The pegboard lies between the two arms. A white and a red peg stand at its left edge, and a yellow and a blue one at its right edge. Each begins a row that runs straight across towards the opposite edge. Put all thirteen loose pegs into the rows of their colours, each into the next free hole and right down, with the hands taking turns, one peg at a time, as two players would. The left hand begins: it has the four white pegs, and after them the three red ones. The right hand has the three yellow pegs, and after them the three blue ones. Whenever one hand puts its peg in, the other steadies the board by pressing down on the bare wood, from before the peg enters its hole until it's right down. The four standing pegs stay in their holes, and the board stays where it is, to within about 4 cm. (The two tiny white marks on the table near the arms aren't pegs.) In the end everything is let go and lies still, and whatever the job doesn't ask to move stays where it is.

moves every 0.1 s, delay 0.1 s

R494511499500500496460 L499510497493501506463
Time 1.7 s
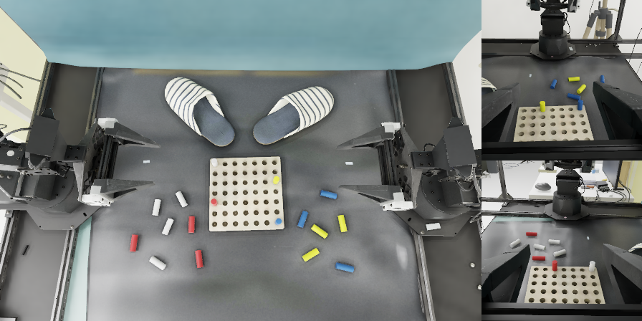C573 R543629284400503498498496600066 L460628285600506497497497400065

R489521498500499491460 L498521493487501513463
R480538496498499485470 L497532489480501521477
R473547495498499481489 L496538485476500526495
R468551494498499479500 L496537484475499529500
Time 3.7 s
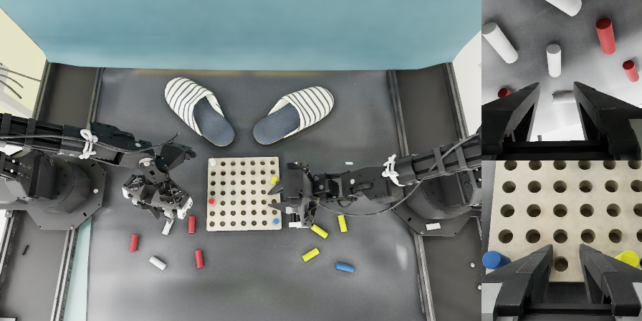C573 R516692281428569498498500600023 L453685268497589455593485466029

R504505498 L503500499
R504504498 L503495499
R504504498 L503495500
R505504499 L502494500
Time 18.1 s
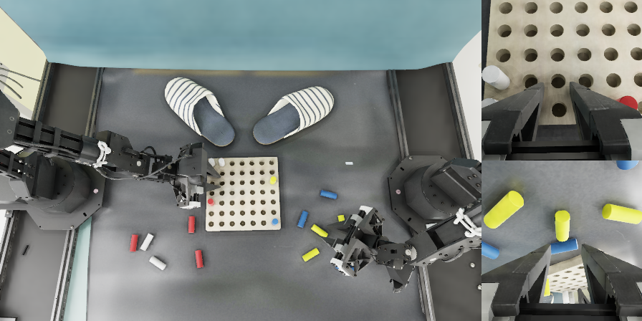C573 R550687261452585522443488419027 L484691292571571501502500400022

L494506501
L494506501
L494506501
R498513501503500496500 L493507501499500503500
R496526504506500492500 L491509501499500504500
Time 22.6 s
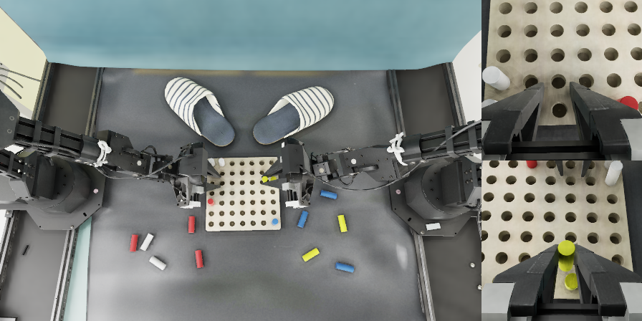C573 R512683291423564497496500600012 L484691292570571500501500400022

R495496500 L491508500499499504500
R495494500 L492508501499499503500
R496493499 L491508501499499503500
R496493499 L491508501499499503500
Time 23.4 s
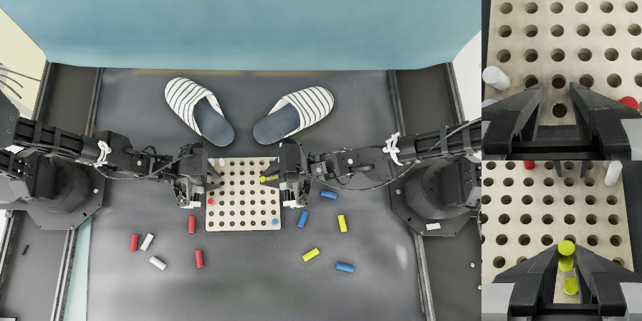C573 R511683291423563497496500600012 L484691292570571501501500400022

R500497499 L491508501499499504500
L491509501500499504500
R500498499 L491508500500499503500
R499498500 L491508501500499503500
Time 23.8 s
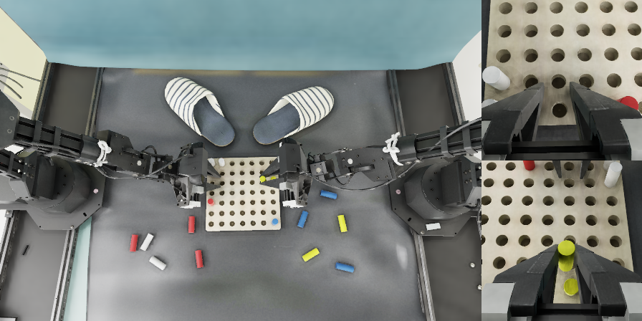C573 R511683291422563497496500600012 L484691292570571501501500400022

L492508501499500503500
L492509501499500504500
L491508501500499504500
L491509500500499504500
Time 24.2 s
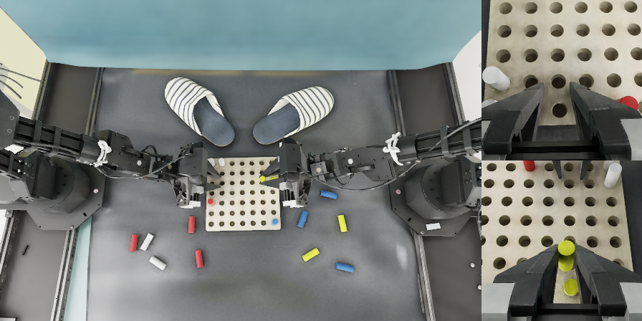C573 R511683291422563497496500600012 L484691292570571500501499400022

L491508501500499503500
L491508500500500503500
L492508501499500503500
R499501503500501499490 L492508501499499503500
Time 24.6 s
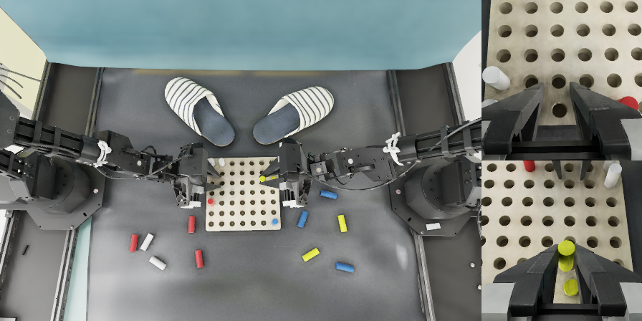C573 R511683291422563497496500600012 L484691292570571500501499400022

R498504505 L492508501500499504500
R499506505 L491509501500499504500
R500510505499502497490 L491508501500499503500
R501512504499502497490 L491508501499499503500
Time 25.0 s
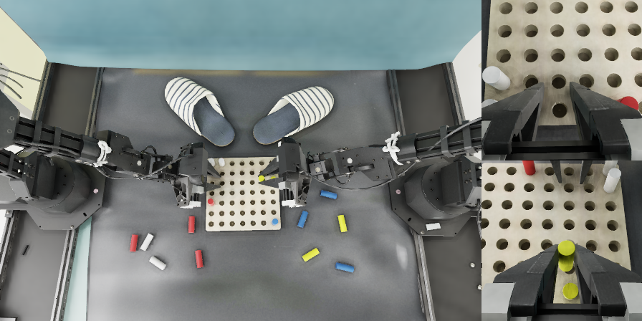C573 R510682291422562497496500600012 L484691292570571501501500400022

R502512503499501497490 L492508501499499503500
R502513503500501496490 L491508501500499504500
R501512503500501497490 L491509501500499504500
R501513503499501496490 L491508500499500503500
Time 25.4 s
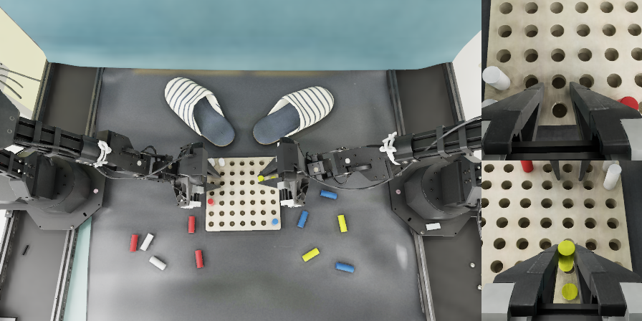C573 R510684292423563497497500600012 L484691292570571501501500400022

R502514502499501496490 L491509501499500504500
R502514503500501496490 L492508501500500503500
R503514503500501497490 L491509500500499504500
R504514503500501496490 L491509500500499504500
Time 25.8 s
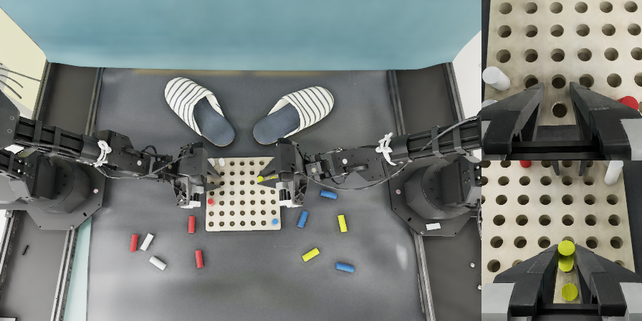C573 R510686292424565497497501600012 L484691292570571500501499400022

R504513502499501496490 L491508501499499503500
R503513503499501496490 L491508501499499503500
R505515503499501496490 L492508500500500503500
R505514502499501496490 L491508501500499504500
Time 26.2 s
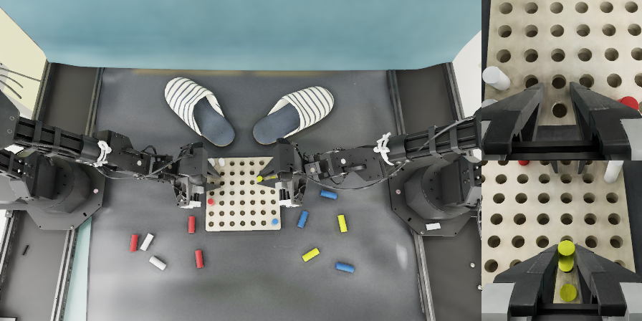C573 R509687292425566497497501600012 L484691292570571501501499400022

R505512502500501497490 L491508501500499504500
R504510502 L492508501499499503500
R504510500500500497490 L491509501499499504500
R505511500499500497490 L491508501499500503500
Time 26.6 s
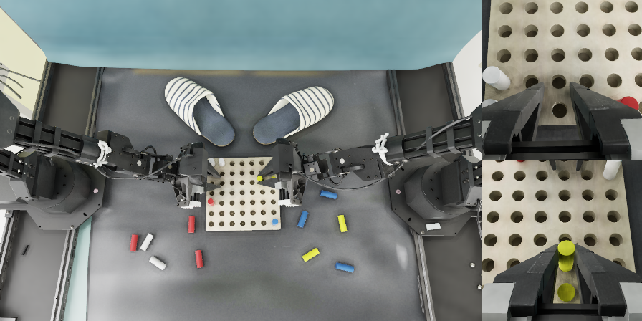C573 R509688293425566498497501600012 L484691292570571501501500400022

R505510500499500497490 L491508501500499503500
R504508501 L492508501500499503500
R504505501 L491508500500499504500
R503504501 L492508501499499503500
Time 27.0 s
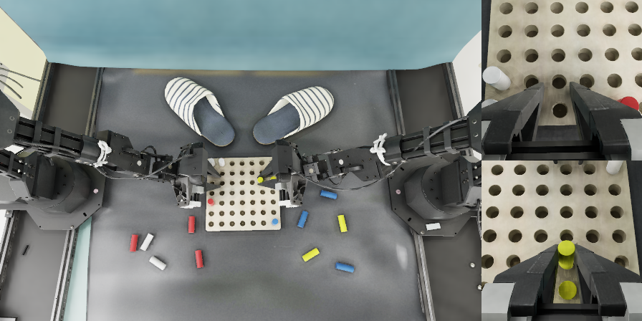C573 R510689292426567497497501600012 L484691292570571501501500400022

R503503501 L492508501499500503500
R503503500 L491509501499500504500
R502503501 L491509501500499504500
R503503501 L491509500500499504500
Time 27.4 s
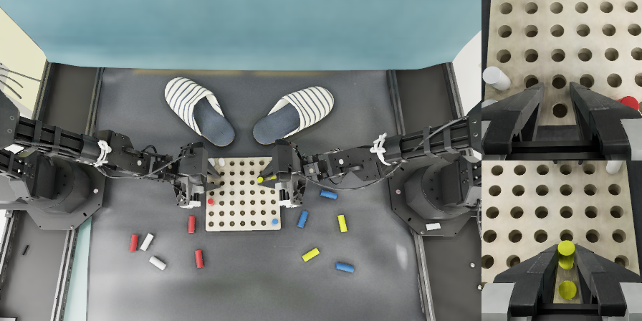C573 R510689292426567497497502600012 L484691292570571500501499400022

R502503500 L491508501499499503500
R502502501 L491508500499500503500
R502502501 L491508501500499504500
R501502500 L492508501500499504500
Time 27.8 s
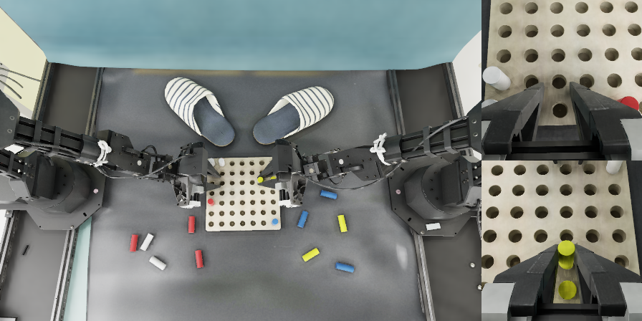C573 R510689292426567497497502600012 L484691292570571500501499400022

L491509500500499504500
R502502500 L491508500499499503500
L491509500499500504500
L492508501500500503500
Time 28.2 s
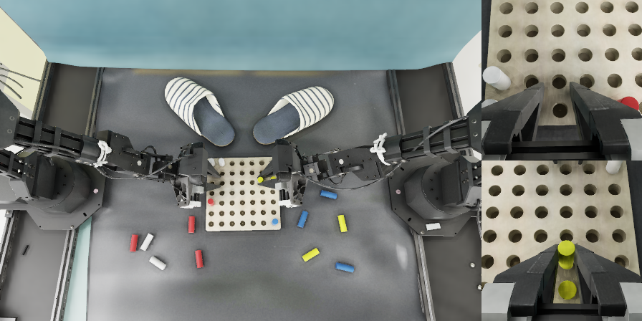C573 R510689292426567497497502600012 L484691292570571501501500400022

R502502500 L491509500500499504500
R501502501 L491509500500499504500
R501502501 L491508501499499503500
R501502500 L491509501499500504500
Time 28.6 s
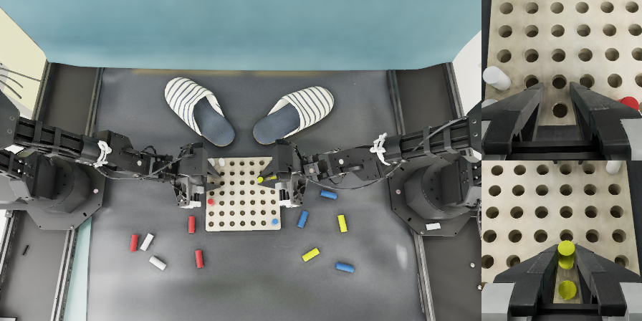C573 R510689292426567497497502600012 L484691292570571501501500400022

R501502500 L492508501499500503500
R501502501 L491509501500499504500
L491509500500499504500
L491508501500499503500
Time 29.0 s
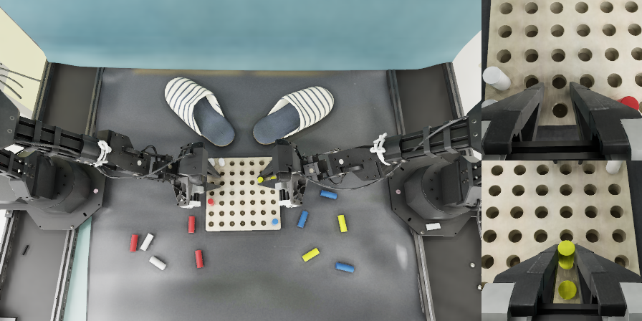C573 R510689292426567497497502600012 L484691292570571500501500400022

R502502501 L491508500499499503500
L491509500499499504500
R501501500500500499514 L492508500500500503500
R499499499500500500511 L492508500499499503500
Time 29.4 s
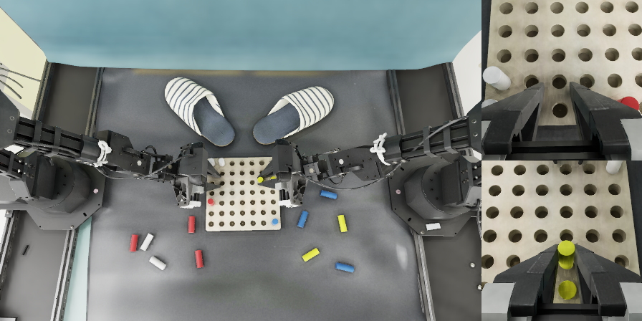C573 R510689292426567496497502600013 L484691292570571501501500400022

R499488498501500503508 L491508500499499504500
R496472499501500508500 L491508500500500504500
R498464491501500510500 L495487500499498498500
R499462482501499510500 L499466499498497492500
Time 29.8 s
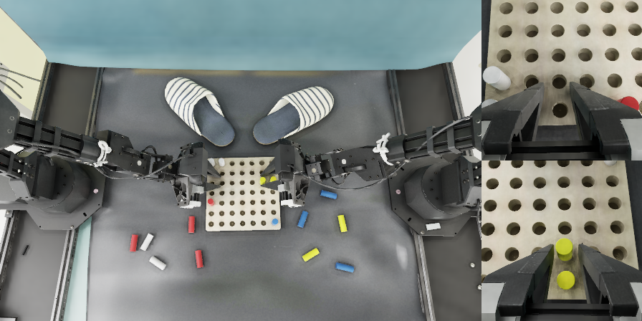C573 R512687293425566498499501600021 L483691292570572501502499400022

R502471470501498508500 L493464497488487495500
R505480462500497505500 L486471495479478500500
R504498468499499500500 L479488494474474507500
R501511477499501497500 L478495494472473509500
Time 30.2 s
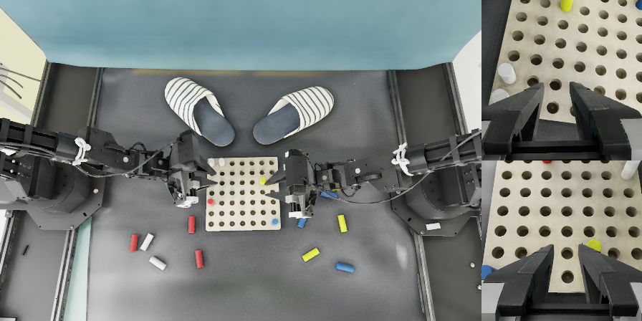C573 R514683284423564498496499600021 L482681292572570503520484403022

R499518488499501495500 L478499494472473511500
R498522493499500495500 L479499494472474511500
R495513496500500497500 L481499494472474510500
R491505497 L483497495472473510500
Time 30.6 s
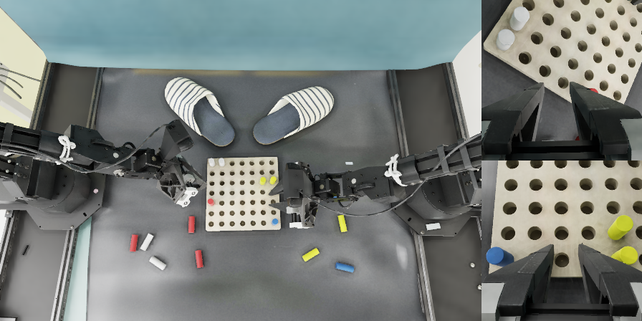C573 R517691281429570498498500600021 L474681290561579499553458426022

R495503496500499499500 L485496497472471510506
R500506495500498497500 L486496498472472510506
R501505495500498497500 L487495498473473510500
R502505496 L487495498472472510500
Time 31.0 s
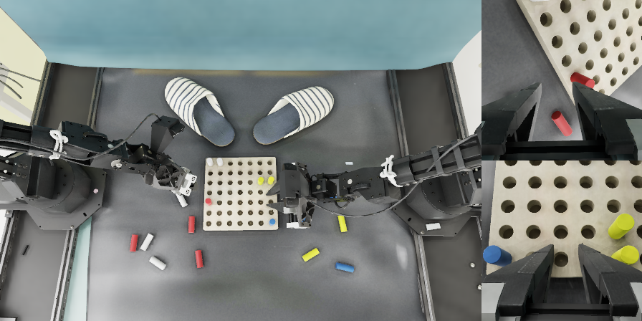C573 R515692281429570498498500600021 L467682288550586488581449472027

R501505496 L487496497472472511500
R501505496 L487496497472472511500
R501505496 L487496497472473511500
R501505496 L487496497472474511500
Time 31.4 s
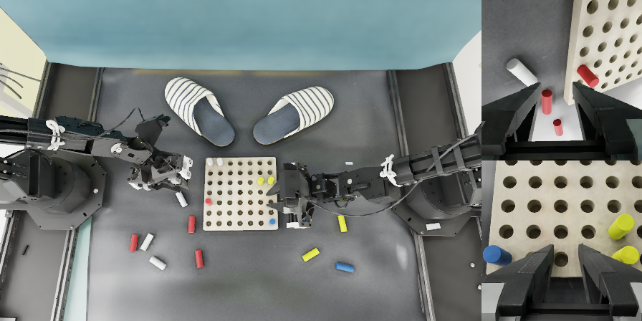C573 R515692281429570498498500600021 L463682287545586477589457512027

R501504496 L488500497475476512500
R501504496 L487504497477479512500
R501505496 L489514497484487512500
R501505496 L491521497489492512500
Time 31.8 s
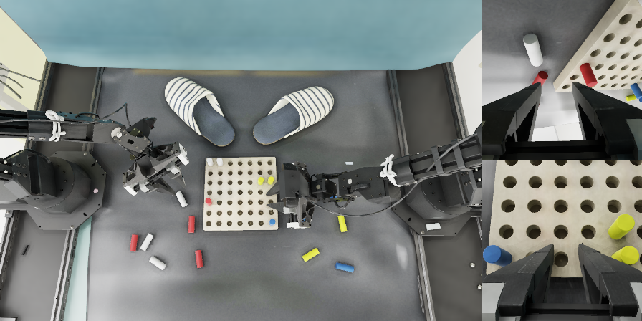C573 R515692281429570498498500600021 L460681286543583465585476546027

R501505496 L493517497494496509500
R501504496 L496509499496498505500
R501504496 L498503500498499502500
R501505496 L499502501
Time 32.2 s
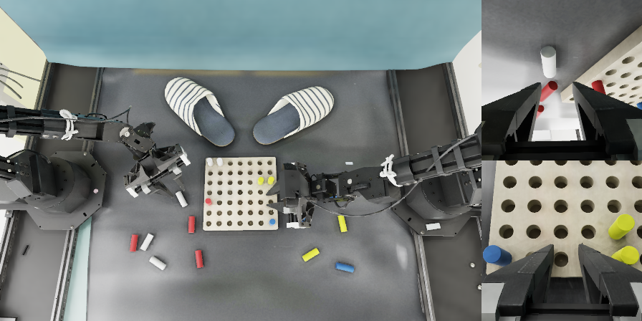C573 R515692281429570498498500600021 L458686285537584461585486551027

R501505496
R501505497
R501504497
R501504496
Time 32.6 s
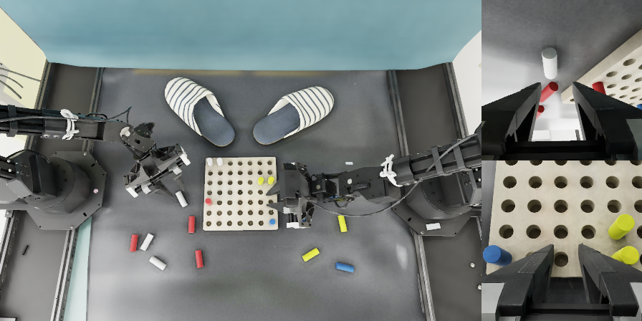C573 R515692281429570498498500600021 L458686285537584461585487552027

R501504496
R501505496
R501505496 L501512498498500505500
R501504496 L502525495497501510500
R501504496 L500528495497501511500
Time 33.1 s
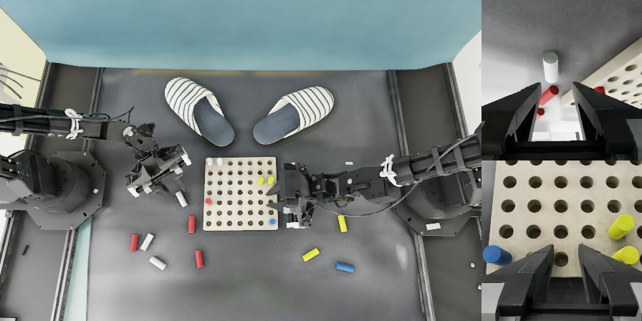C573 R515692281429570498498500600021 L459689286534585460585491552027

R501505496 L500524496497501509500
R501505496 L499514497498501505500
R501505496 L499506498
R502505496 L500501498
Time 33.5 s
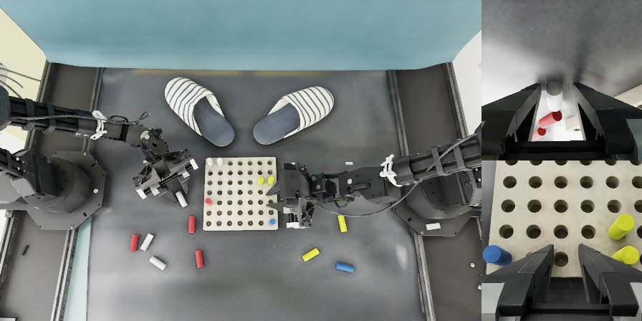C573 R515692281429570498498500600021 L459696285526586457585500552027

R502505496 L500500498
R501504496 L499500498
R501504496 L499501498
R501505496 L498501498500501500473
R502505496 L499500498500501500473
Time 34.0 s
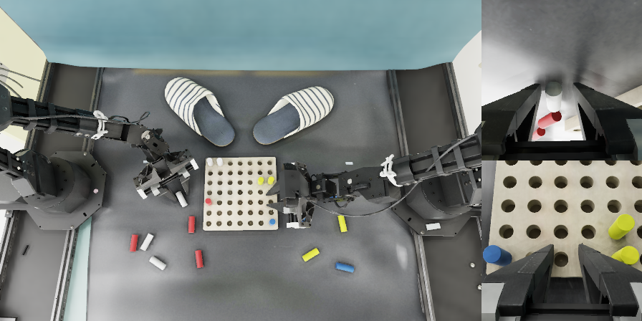C573 R515692281429570498498500600021 L459696285526586456585501552021

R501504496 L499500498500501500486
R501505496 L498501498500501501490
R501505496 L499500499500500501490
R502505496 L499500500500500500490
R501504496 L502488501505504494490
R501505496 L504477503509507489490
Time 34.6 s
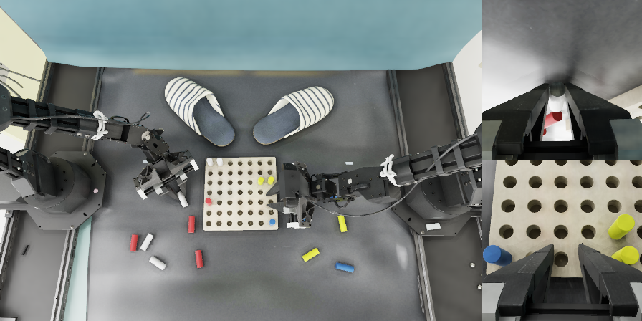C573 R515692281429570498498500600021 L459696285526586457586499551011

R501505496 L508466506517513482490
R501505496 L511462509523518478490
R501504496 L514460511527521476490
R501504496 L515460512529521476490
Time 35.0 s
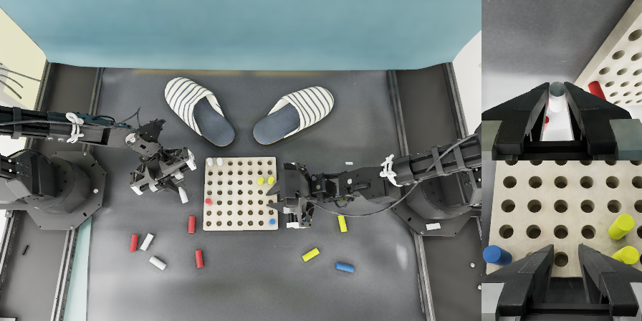C573 R515692281429570498498500600021 L462685287538587470590472533011

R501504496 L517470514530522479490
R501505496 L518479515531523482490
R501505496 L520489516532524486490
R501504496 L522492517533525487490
